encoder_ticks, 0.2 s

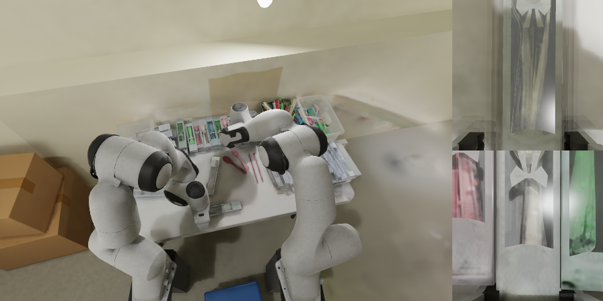R joints 16 44 5 -100 -6 143 58, 618 -72 39, 0 0 -100, 19 -98 0, 37. L joints -24 18 0 -159 87 178 13, 237 110 22, 7 1 -100, -98 -19 -7, 62. Camera -164 -18 1148, 55 1 -84, -1 -100 -2
2228,2543,2107,911,1983,3679,2711,37,1772,2248,2050,237,3032,4073,2198,62

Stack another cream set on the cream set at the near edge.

2228,2543,2107,911,1983,3679,2711,0,1787,2227,2029,213,2938,4068,2291,62
